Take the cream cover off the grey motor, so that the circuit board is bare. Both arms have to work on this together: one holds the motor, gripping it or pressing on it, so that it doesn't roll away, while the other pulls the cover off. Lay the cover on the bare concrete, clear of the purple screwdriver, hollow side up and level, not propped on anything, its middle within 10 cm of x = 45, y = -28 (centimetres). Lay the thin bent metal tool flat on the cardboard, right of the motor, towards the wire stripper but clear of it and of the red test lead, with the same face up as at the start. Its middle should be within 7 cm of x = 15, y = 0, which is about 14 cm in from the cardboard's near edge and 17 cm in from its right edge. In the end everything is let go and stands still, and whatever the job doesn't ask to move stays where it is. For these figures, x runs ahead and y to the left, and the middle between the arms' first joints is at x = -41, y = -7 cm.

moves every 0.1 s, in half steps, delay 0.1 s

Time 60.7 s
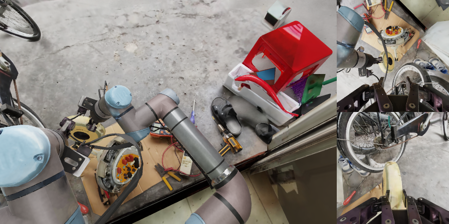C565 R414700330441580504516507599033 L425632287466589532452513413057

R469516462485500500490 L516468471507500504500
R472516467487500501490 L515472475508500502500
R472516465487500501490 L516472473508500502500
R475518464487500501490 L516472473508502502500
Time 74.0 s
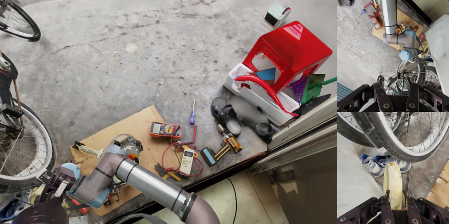C565 R376734257447583482534541585033 L440607259458574552448528419057

R495506496
R495504496
R495504496
R495506496
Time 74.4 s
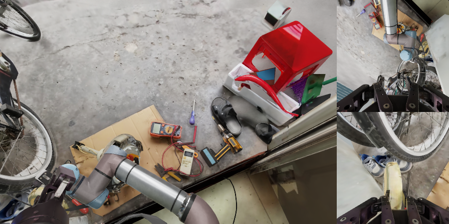C565 R375734256447583482534541585033 L440607259458574552448528419057

R494506498502500501490
R494506498
R492506498
R492506498
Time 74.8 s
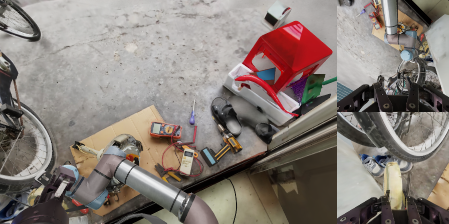C565 R375734256447583482534540585033 L440607259458574552448528419057

R492504498
R494504498
R494504498
R494504498
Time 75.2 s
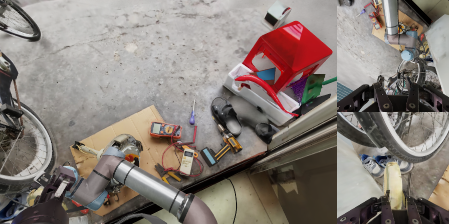C565 R374735256447583482534540585033 L440607259458574552448528419057

R494504498
R492506498
R492506498
R494506498
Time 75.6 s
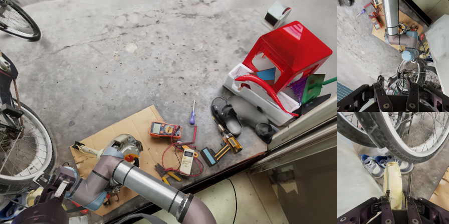C565 R373735255447583482534540585033 L440607259458574552448528419057

R494506498
R495506496
R495506496
R495506496
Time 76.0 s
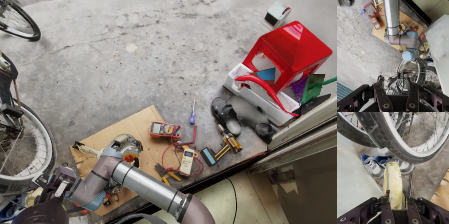C565 R372735255447583482534540585033 L440607259458574552448528419057

R494506498
R494504498
R494504498
R494504498
